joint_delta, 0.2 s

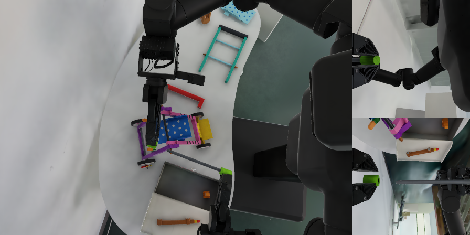R joints -69 -39 69 -86 12 -50 33, 412 88 328, -10 90 -43, 2 44 90, 20. L joints 77 104 21 -120 -58 -17 79, 194 135 313, 9 -89 44, -1 -45 -90, 18. Camera 329 160 963, 5 -23 -97, -98 -21 0

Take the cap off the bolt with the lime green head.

R498505500508497494499480 L500500500500500500500482
